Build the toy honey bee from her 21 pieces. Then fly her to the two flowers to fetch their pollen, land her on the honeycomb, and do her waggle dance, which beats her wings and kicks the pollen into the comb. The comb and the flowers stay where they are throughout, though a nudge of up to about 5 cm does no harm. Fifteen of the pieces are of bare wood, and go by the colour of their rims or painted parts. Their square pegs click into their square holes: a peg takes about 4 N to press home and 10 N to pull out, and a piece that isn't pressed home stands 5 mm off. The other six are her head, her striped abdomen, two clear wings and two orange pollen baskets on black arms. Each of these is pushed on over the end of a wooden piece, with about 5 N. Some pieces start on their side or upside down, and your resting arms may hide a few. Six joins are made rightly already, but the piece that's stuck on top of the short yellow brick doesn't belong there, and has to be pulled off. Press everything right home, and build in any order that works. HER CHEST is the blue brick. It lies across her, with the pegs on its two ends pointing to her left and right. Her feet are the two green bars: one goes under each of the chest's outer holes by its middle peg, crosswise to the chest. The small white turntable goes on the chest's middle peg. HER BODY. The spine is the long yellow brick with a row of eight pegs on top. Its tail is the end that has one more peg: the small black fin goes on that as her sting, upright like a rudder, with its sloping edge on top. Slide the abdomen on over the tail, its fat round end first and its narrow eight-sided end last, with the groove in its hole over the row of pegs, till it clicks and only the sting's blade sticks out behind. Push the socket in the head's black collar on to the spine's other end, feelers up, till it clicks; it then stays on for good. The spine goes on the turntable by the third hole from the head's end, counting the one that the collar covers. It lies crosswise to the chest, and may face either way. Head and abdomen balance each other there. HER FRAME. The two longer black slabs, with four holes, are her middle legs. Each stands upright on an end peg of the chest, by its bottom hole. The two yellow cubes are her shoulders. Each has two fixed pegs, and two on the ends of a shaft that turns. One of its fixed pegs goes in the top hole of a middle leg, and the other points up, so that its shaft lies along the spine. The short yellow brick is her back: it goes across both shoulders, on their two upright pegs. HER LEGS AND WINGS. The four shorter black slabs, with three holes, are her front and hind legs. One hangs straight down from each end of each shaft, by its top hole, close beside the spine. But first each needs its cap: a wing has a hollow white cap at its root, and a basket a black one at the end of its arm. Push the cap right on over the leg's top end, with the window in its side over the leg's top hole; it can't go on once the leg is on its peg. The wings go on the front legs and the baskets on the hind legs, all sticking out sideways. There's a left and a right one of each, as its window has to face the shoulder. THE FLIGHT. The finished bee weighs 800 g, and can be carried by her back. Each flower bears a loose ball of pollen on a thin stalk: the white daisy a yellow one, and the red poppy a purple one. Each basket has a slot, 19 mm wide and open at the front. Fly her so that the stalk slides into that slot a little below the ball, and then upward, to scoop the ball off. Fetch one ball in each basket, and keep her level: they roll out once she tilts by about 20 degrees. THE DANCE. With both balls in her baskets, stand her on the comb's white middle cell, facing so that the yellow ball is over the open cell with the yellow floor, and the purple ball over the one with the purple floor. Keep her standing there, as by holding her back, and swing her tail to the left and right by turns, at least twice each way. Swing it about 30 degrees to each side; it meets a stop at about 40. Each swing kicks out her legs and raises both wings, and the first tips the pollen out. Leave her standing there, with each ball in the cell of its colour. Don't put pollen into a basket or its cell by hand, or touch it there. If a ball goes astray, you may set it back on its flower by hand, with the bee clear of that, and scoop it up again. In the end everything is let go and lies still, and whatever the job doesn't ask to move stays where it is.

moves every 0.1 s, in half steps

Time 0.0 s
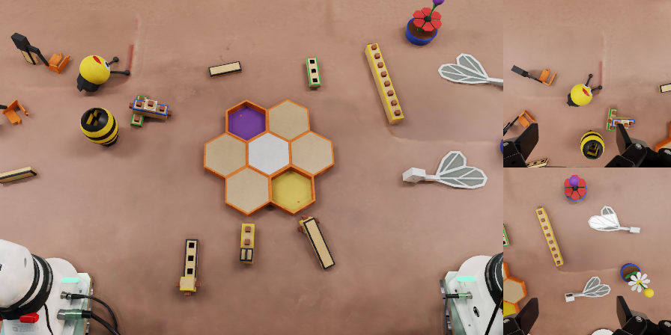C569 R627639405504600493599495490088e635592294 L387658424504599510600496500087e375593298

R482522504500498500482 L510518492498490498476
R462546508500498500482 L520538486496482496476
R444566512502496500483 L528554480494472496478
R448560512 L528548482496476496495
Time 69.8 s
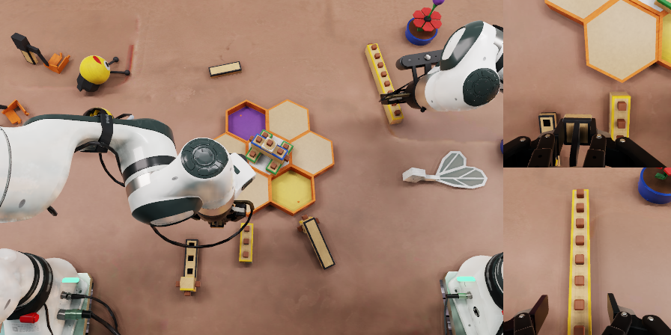C569 R597742395492587549598500518070e624600311 L478732307498600498600502494031e392592280

R500494500
R502494500
R502496498
R500496498
R500496498
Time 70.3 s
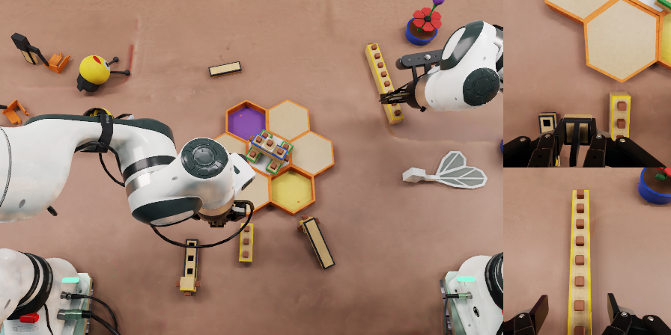C569 R597742396491587549598500518070e624600311 L478732307498600498600502494031e392592280

R500496498
R500496498
R500496498
R500496498
R500496498
R502496498
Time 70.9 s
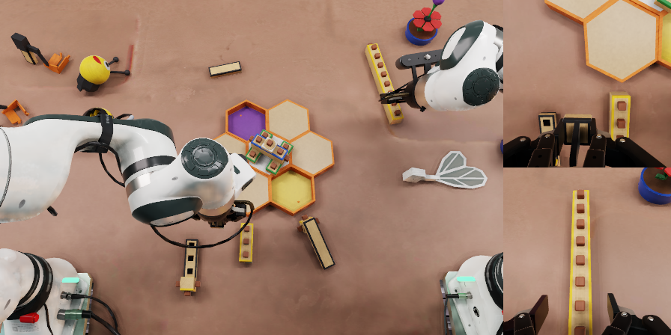C569 R597742396491587549598500517070e624600311 L478732307498600498600502494031e392592280

R502496498
R502496498
R502496498
R498508508
R496522518
R496536526
R496550534
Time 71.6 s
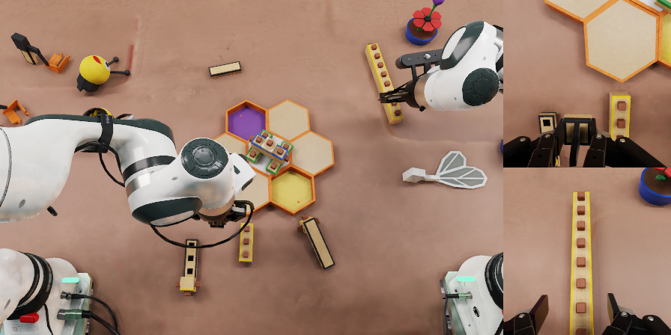C569 R597743397491586550599501517070e625601312 L478732307498600498600502494031e392592280

R496548530
R496556530
R494556530
R492554530
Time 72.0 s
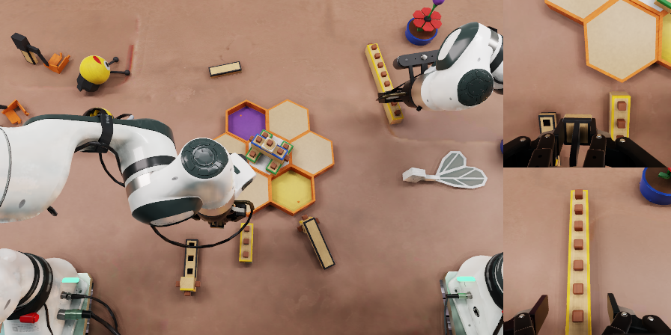C569 R597746399492586550599500517070e626603316 L478732307498600498600502494031e392592280

R492552530
R492548528
R492546526
R492542522e502530540
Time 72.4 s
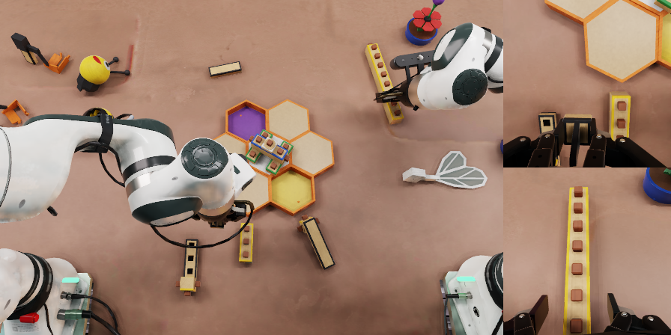C569 R597750401492587549598500517070e625605319 L478732307498600498600502494031e392592280

R492542522e504530538
R494544522
R496540520
R494536516
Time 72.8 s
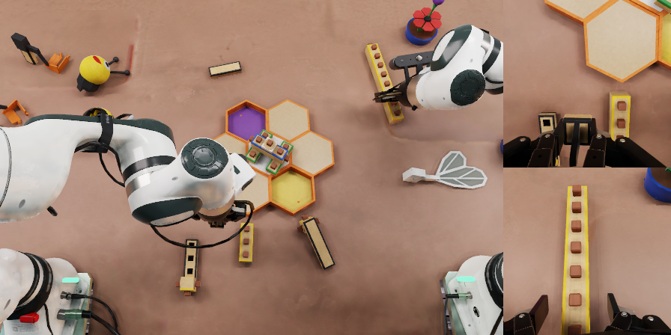C569 R597752402491586550599500517070e627606321 L478732307498600498600502494031e392592280

R492532514
R490528512
R492526512
R492526512
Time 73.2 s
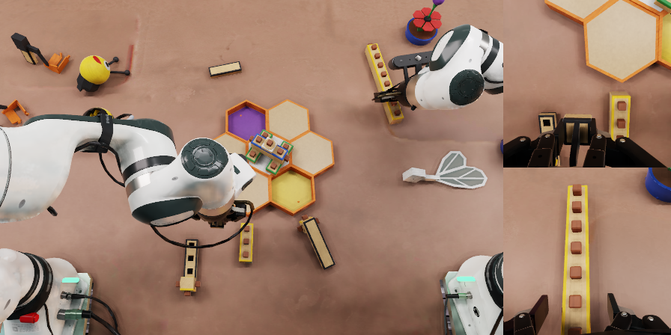C569 R596752403491586550599500517070e627607322 L478732307498600498600502494031e392592280

R494526510
R494520508
R496512504
R498502502
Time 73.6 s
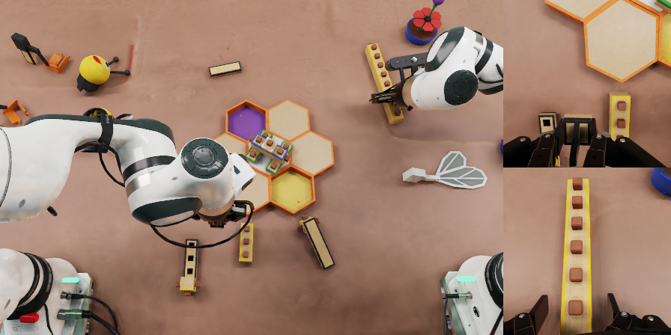C569 R596756404492587549598500517070e626610325 L478732307498600498600502494031e392592280

R500496500
R500492498
R500492496
R500492496
R500492496
R500492496
R500492496
R500492496
R500492496
R500492496
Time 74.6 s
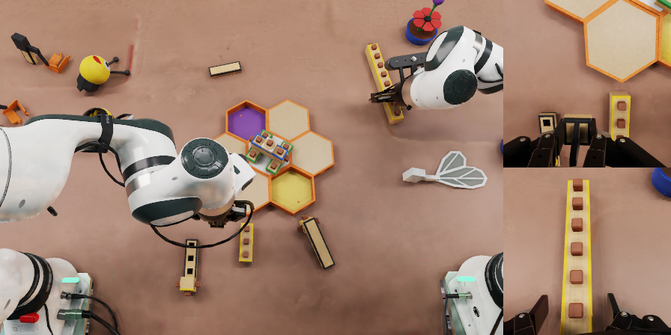C569 R596756405491587549598500517070e626610325 L478732307498600498600502494031e392592280

R502494496
R502496494
R504500492
R504502492
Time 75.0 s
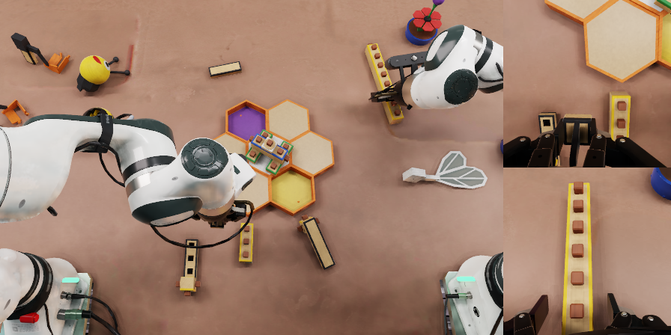C569 R595755404491587549598500517070e626609325 L478732307498600498600502494031e392592280

R502502494
hold
hold
R500500500500500498460
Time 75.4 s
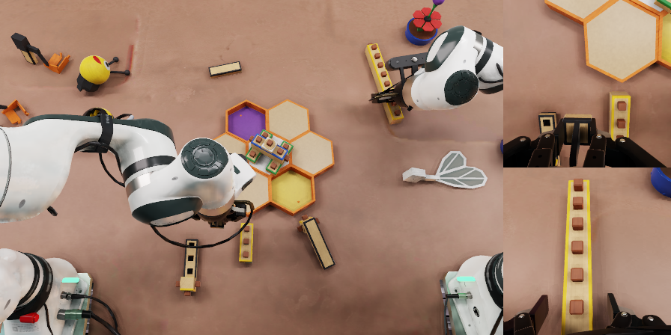C569 R596755404491587549598500517069e626609325 L478732307498600498600502494031e392592280

R500500502500500498460
R502500502500502498460
R502500502500502500460
R502500502500502500461
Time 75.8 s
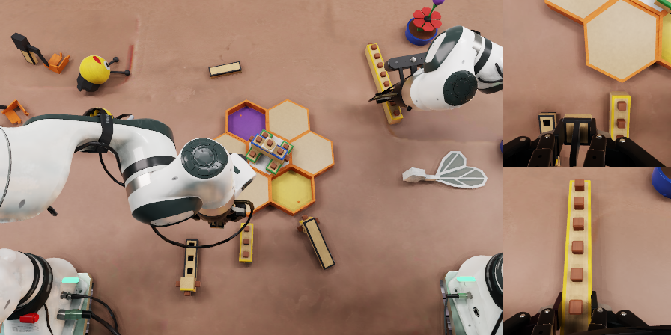C569 R595755404492587549598499518033e625609324 L478732307498600498600502494031e392592280

R502500502500502500468
R502500502500502500468
R502500502500502500468
hold
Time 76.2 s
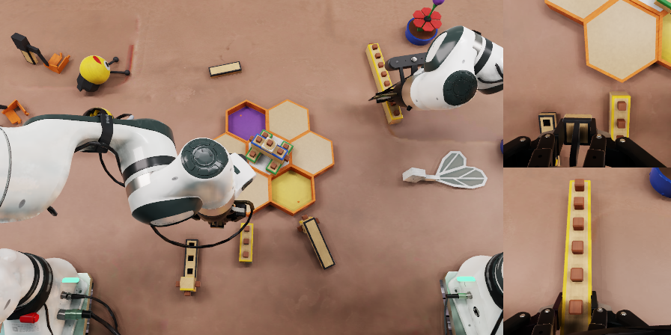C569 R596755404492587549599500516033e625609324 L478732307498600498600502494031e392592280

hold
hold
hold
hold
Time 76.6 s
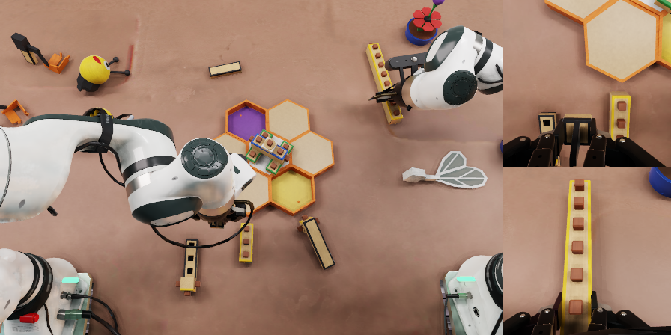C569 R596755404492587549599500516033e625609324 L478732307498600498600502494031e392592280

hold
hold
hold
R498476498 L498496510494486502490
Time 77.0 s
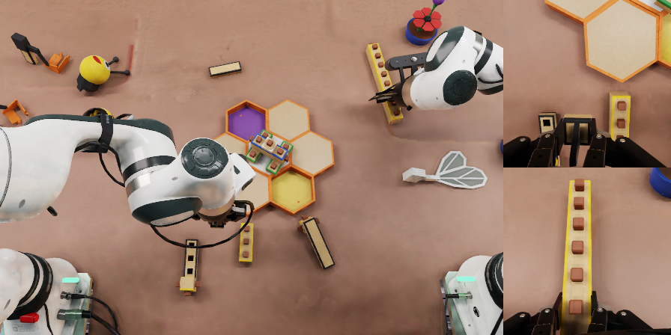C569 R596755404492587549599499517033e625609324 L478732307498600498600502494031e392592280

R498452498 L496490520490470504490
R484434488506494494490 L494484526484458506490
R470422478514488490490 L496480528480452508490
R448426460522482484490 L498480526476450508490
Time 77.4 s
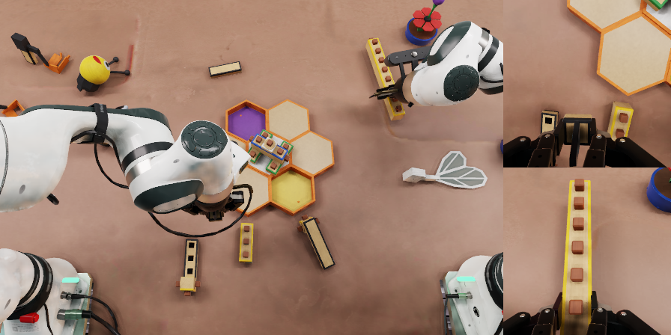C569 R594748403494586551598496520033e622605318 L476730311496600493599505513031e391592281

R434434448526478478490 L500482526476450508490
R450454456524484480490 L504488516478462506490
R454458452526482478490 L506488514478464504490
R456458454528482476490 L506488512478462504490
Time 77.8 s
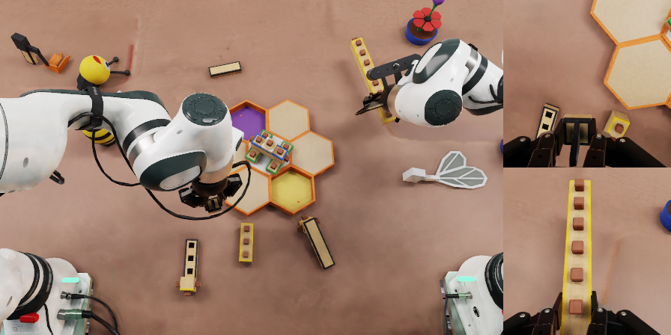C569 R583742396496580560594483529033e619599307 L475728315495599485594509533031e392592284

R468462468524484480490 L506488510480468504490
R458456464526482478490 L504486514478464504490
R450450462528480478490 L504484516476460504490
R456454470524484482490 L506486512478466504490
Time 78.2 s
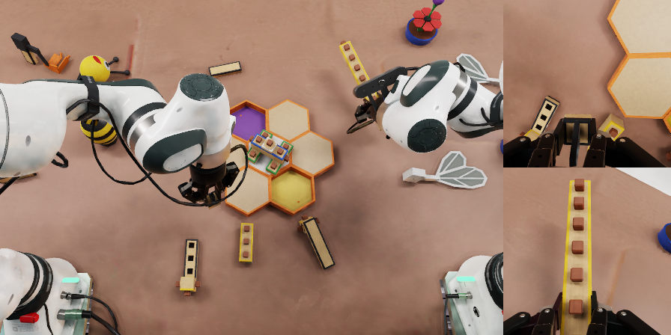C569 R577737390499573568589469534033e619596300 L475727318496597478587515548031e392593286

R446452464526480480490 L506484514478466504490
R442448464528478478490 L508482514476462504490
R450454472526482482490 L508484510478468502490
R442450466528480480490 L508484514478466502490
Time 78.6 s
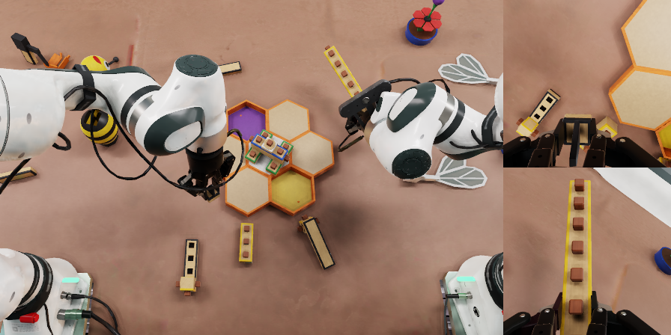C569 R570733384500565576581456538033e619594294 L474725321498595470577521560031e392593289

R436446464530478478490 L508482516476462504490
R446452470526482482490 L508484512478468502490
R438448466526480482490 L508482514476466502490
R434446462528478480490 L510480516474462502490
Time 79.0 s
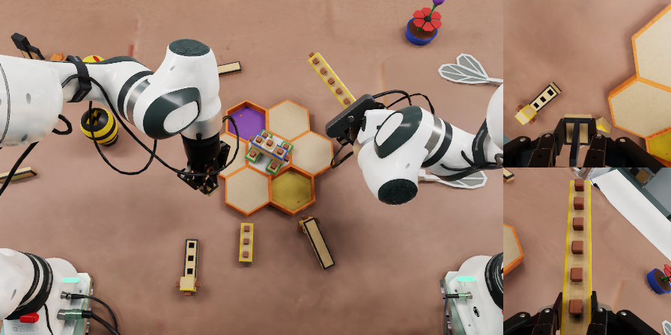C569 R563728378499556583571443540033e618593290 L473723324501593463566527570031e392594291

R442450472524482484490 L510482512476466502490
R434446464526480482490 L510480516476466502490
R428444462528476480490 L512478518474462502490
R438450468526480484490 L512480514476468500490
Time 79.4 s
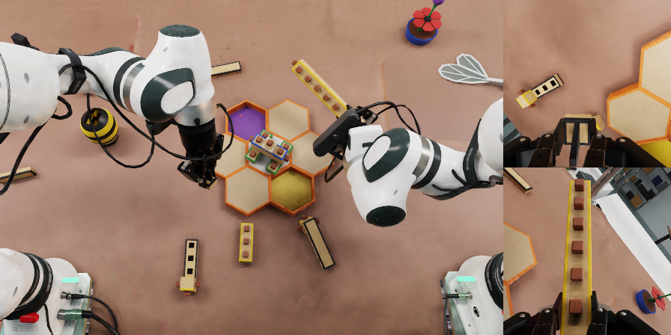C569 R555723373496547588560431539033e617593287 L472721327505590456552535578031e392594294

R430448462528478484490 L512478518476466500490
R426446458528478482490 L512478520474462500490
R434452464524480486490 L512478514476468498490
R428452460526478484490 L510478518474466498490
